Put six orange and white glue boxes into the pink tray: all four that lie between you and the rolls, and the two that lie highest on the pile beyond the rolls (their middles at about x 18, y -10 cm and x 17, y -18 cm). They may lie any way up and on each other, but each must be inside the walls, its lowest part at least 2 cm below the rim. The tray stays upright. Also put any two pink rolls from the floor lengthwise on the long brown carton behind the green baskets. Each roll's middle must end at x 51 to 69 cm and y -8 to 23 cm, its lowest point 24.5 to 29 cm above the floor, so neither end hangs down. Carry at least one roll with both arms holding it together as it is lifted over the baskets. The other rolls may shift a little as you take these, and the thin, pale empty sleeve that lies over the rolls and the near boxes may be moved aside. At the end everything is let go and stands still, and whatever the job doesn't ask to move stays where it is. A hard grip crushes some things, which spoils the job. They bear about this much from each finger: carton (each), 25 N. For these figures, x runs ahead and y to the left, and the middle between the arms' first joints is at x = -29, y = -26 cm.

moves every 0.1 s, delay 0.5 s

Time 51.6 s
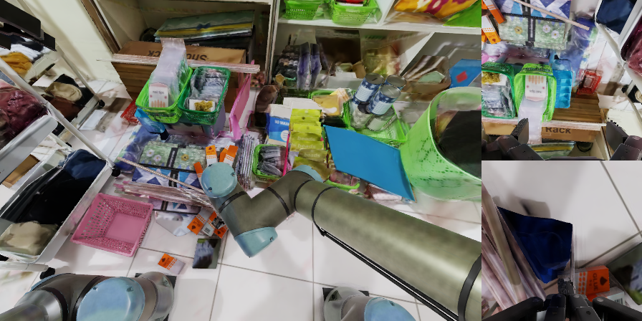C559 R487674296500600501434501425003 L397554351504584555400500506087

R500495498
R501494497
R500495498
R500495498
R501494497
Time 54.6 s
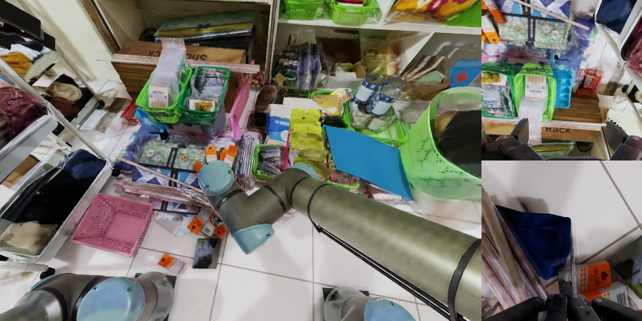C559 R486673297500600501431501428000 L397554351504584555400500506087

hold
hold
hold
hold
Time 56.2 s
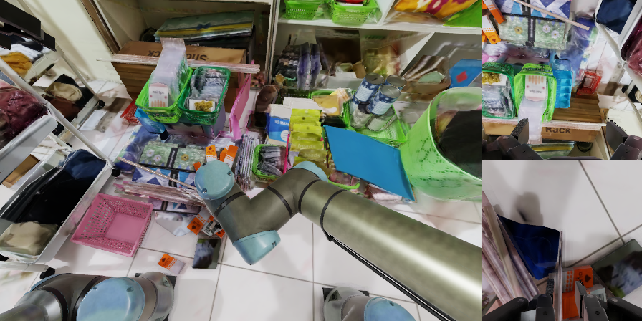C559 R485665292499600501435500424026 L397554351504584555400500506087

hold
hold
R500504501503500504500
R501508503506500507500
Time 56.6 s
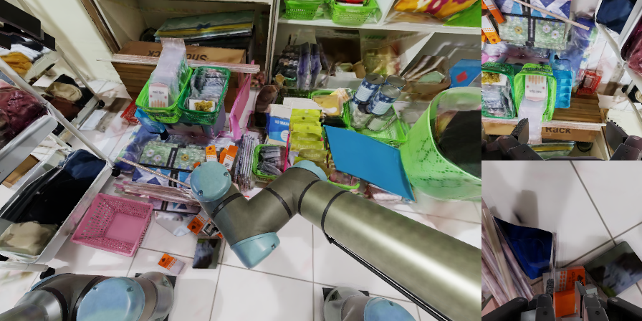C559 R484663290499600500435500424026 L397554351504584555400500506087

R502510503508500508500
R502508503507500507500
R502508502506501507500
R502508502506501507500
R502507502505500506500
R502506502505500506500
R502505502504500505500
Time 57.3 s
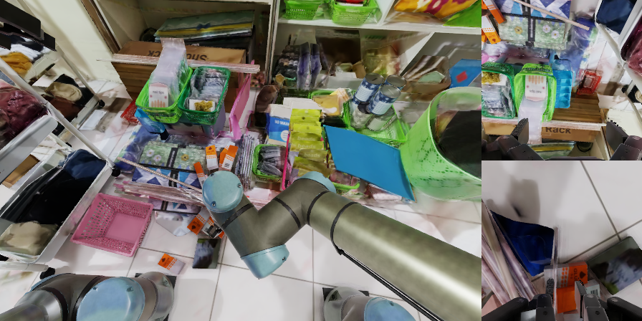C559 R485665290492599507435500424026 L397554351504584555400500506087

R501505501504500505500
R501505501504500504500
R501505501503500504500
R502504501503500503500
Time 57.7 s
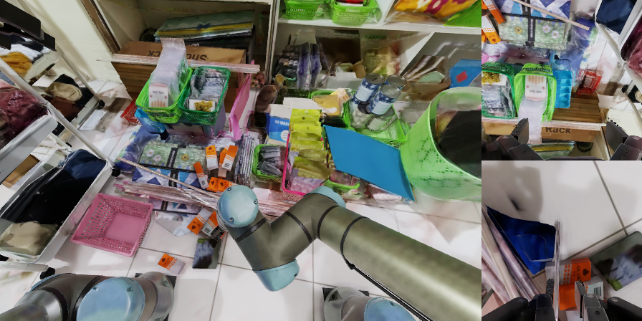C559 R485668291483598514435500424026 L397554351504584555400500506087

R501503501502500502500
R501504501502500502500
R501503501502500502500
R502504500502500503500
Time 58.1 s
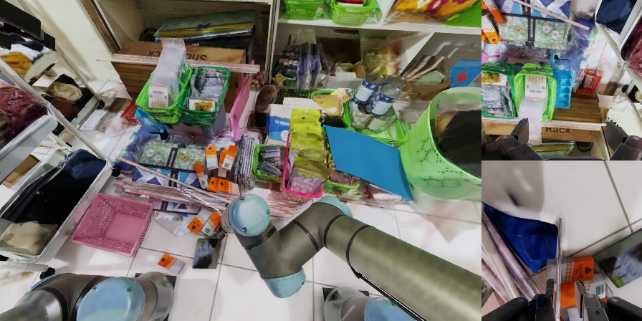C559 R485669292477595519435500424026 L397554351504584555400500506087

R501504500502500502500
R501504501502501502500
R501504501502500502500
R502504500502500502500
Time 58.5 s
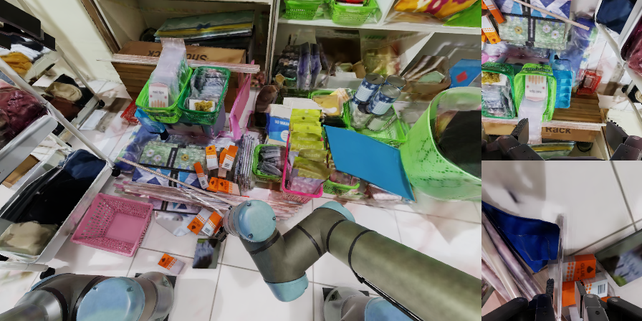C559 R485670292474594522435500424026 L397554351504584555400500506087

R501503500502500503500
R501503500
R501504501502500503500
R501504501
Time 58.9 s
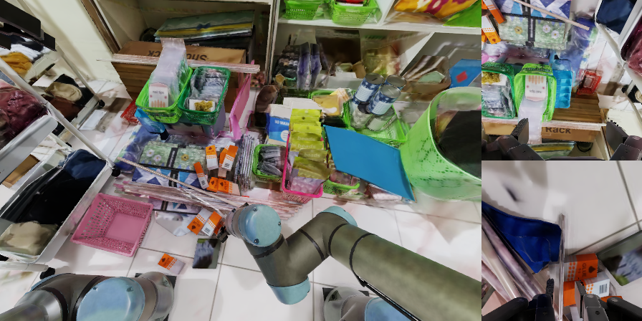C559 R486671293472593525434500424026 L397554351504584555400500506087

R501503500
R501503499
R501503499
R501503499
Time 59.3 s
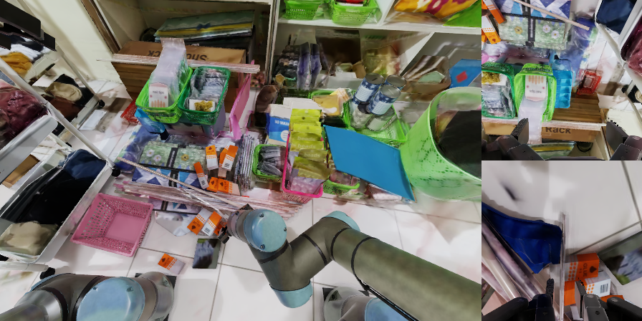C559 R486672293468591527434500425026 L397554351504584555400500506087

R501502499
R501502499
R501502499
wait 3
R498506501
R496511503
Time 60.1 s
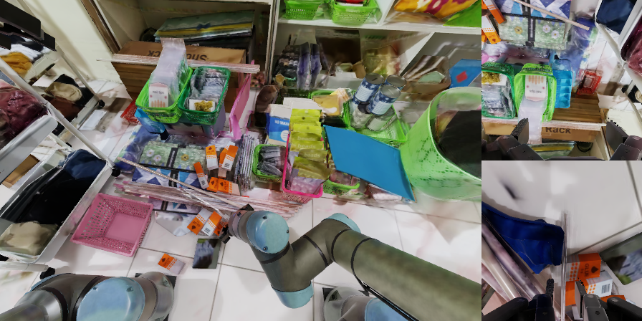C559 R486673293467590528435500424026 L397554351504584555400500506087

R495515504
R500500500
R500500500
R505496495
R506494494
R501496499
hold
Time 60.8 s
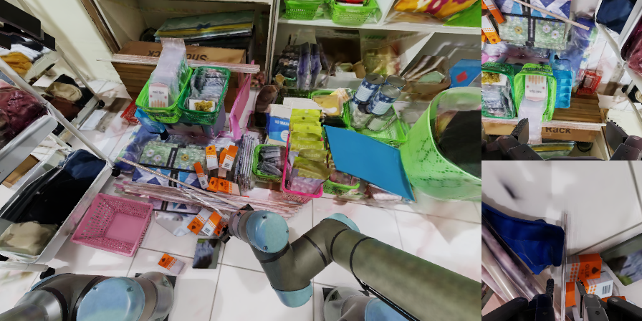C559 R486673293467590528435500424026 L397554351504584555400500506087

hold
hold
hold
hold
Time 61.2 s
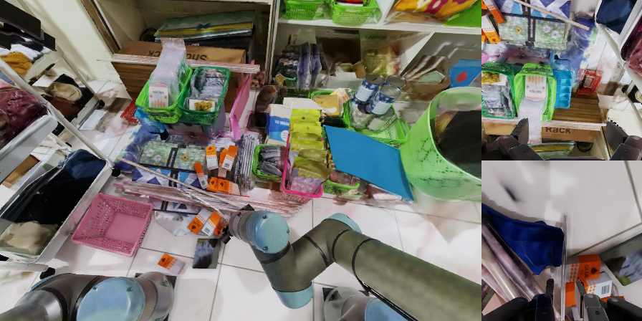C559 R486672293468590528435500424026 L397554351504584555400500506087

R496499503500500501492
R493498505501500501492
R491498506501500501492
R494497503
R490500503
R499503504
R495504504
R496503503
